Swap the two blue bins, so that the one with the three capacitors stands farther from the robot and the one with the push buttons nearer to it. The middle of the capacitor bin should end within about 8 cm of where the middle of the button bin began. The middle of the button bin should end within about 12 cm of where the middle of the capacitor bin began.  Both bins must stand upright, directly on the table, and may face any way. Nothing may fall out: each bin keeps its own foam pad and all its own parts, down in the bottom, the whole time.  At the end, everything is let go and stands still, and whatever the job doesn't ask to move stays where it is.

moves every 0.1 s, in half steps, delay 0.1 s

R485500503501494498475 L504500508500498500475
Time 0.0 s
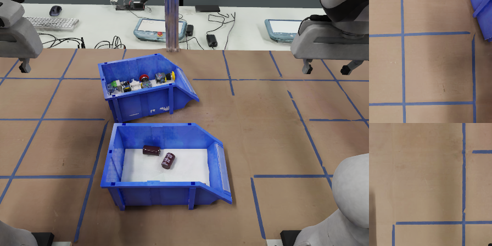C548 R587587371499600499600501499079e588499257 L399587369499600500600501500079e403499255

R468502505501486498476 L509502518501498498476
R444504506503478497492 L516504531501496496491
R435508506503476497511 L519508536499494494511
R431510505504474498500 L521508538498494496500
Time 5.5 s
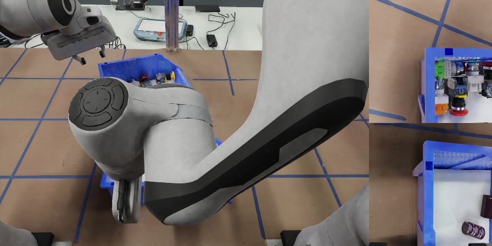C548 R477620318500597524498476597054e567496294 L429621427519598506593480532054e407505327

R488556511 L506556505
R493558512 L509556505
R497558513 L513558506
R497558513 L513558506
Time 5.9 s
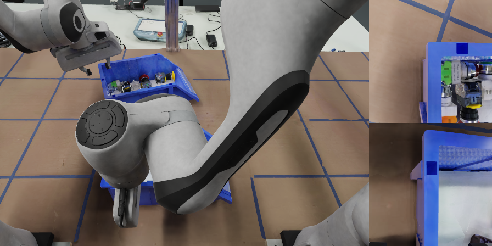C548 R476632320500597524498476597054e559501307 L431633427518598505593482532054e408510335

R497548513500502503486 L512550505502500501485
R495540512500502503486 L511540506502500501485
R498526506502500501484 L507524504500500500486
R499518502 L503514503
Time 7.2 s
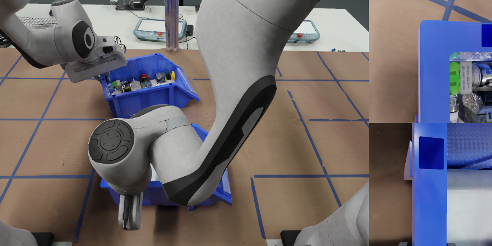C548 R476641322500597524499476597006e553505313 L433642428517598505593482532005e409514340

R499444504 L502442501502500494495
R500446503 L500438500502500494494
R502454501 L500450497501500496493
R502476501 L503474500503500497493
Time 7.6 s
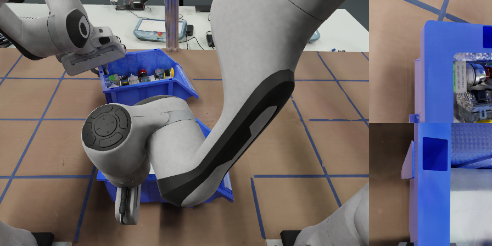C548 R475631322500597524499476597007e558501308 L433632428520598506592479532008e408511336

R501488506 L502488501501500498493
R502498504 L500494503
R499498504 L500492503
R496496505 L502490504
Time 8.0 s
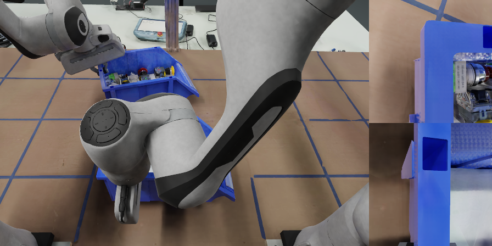C548 R476630322500597524499476597007e559500307 L433632428521598506592478532008e408510335

R496496505 L500490503
R497496503 L500492503
L500496500
hold
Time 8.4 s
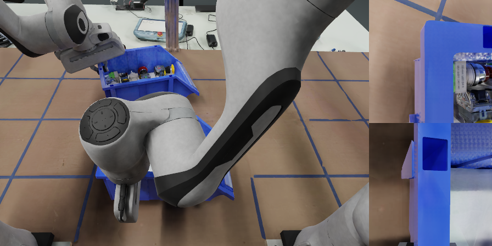C548 R475630322500597524499476597007e559500306 L433631428521598507592478532008e407509334

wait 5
R513500503 L490498497
R523500506 L478498495500502500493
R542500511 L458500491500506500493
R551500513 L448500488500506500493
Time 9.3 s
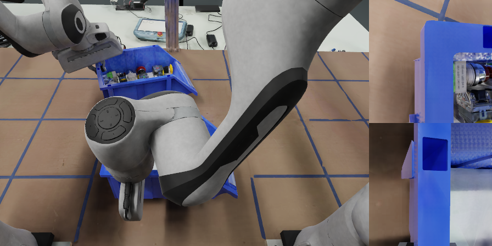C548 R481630324500597525499475597007e562498303 L427631427521598506593478530008e406508333

R563500518 L440500485501506498493
R566500520 L437500482501508498493
R566500520 L437500482500510500493
R565500525 L437500479500510500493
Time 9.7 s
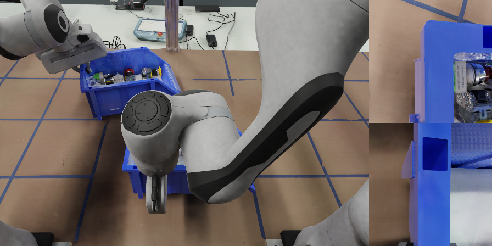C548 R494630329501597525499475597007e568496297 L414631424522597506594478525008e401507331

R565498528 L439500476500510500493
R564498529499498502494 L441500475498510499493
R560498534 L443500469498512499493
R556500538499496502494 L447500467500514500493
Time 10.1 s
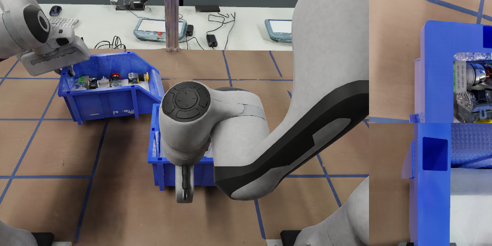C548 R506630334500597524498476597007e572494292 L403631420522597504596477518008e398505329

R553500543 L449500461500514500493
R545500550500496503494 L461500453500516500493
R540500556500494503494 L469500446498518499493
R536498560500494503494 L476498441498518499493
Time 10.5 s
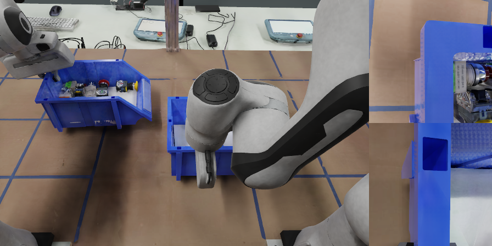C548 R516630344499597525495475597007e575494292 L395631411522597502597478507008e396503324

R528502564499492502494 L485500439500520500493
R516502565499490502494 L494500438500520500493
R510502570499490502494 L502502434500520500493
R506500572500490500494 L510500434500518500493
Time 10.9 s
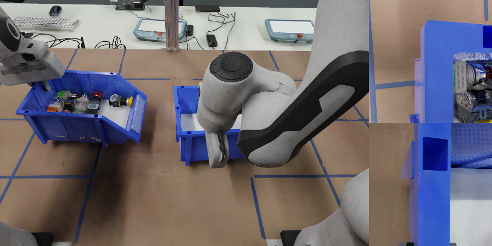C548 R521630358498597524489476596007e575495299 L393631399522597498597478493008e397499317

R500500570500488500494 L516498433500518500493
R494500570500488503494 L523500434498518499493
R489502571499488502494 L532500436498516499493
R483504569499486502494 L537500440500516500493
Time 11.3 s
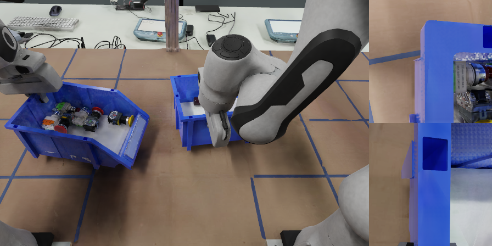C548 R521630372496597524481476595007e575497308 L397631386522597495595477481008e399496308

R475502565500486500494 L541500441500516500493
R469502563500486500494 L547500446500512500493
R465502559499486502494 L552500452500508500493
R458502554499486502494 L557500456500506500493
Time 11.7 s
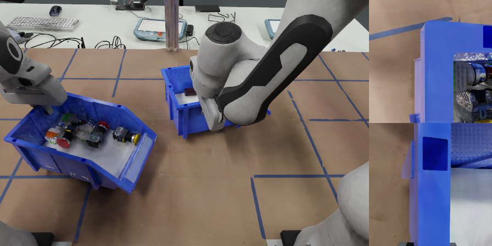C548 R515630385493597523471476593007e573500318 L406631375521598494593478472008e403495301

R453502544499486502494 L561500460
R449502541500484500494 L562500465
R444502537499484502494 L564500472
R442502536500486500494 L568502473
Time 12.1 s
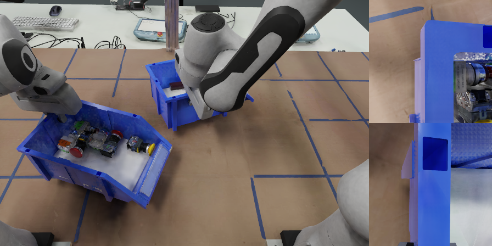C548 R505630393491597522460476589007e571504325 L419631368521597493593478471008e407494295

R442502530500486500494 L567502478500496500493
R442502527502486501494 L568502481
R438506525500484503494 L568504481500494500493
R440512526499484502494 L568508481498494499493
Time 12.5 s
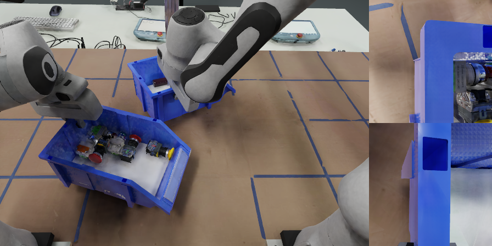C548 R493630399488597521451476583007e568509332 L433631364521597494594478473008e409494293

R438514522500486500494 L568510483500494500493
R439516520500486500494 L567518488500494500493
R445518517500488500494 L559520491500492500493
R456520516500490500494 L549520494498494499493
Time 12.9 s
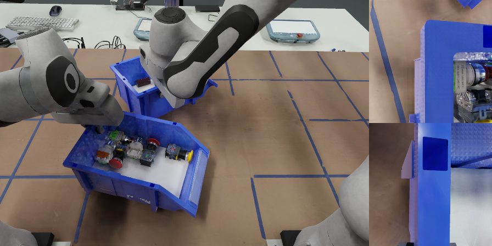C548 R480633402486597519442476578007e563515339 L447634360522597495595478478008e412495297

R464516512500492500494 L539514496500496500493
R478508508 L525508497
R482512506500496500494 L521512497
R485516506 L515514497498498499493
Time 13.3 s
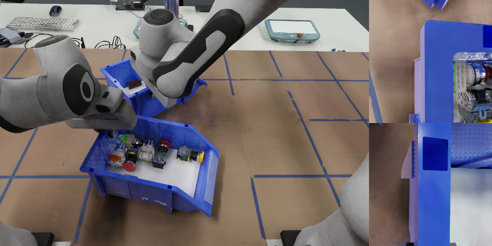C548 R476634404486597518439477576007e561519342 L452636360522598496595478480008e414496301

R483518504502496501494 L517516498
R486514504 L516512500
R489510504 L514510499500498500493
R492514504502498501494 L511512499
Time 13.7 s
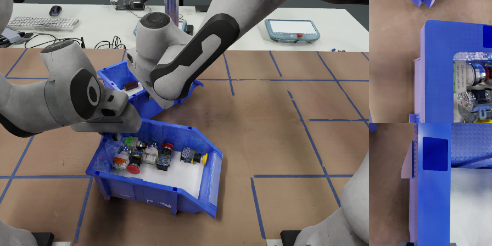C548 R474637404485597518437476574007e560521343 L455638359522597496596477481008e415497305

R495518503 L508514499
R495516503 L506514499
R496510502 L503508500
R496504502
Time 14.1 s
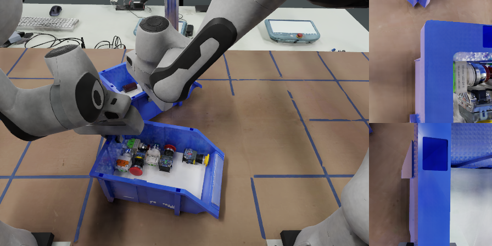C548 R473639404485597518437476574007e559522344 L456640359522597496596477482008e416497308

R499504502
R499504502
hold
hold
hold
